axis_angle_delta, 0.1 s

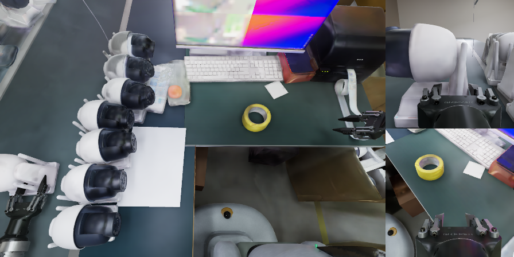R 415 -310 126, 37 47 -81, 79 -62 0, 46. L 237 717 75, 98 7 -17, 7 -100 1, 57. Camera 146 191 749, 38 0 -93, 0 -100 0

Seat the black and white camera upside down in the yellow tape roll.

right position: 0.0 0.0 0.0; rotation: 0.83 -0.29 0.48 0.1; gripper: 4.6
left position: 0.7 -0.1 7.2; rotation: 0.28 0.02 -0.96 2.0; gripper: 1.6
